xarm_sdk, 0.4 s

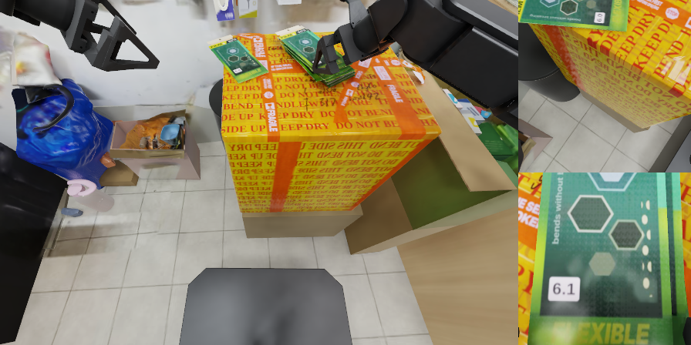R 670 -138 45, 50 30 -81, 52 -85 0, 97. L 569 227 131, 40 -53 -74, -80 -59 -1, 99. Base. Camera 219 26 327, 50 0 -87, 1 -100 0
right.set_servo_cartesian([669.9, -138.2, 45.0, -180.0, -35.6, 31.5])
right.set_gripper_position(822)
left.set_servo_cartesian([569.1, 226.7, 131.1, -179.3, -41.9, -54.0])
left.set_gripper_position(844)
base.move(0.0, 0.0, 0.0)

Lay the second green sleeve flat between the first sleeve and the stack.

right.set_servo_cartesian([669.9, -138.3, 48.8, -179.9, -35.5, 31.4])
right.set_gripper_position(656)
left.set_servo_cartesian([569.1, 226.7, 131.2, -179.2, -42.0, -54.0])
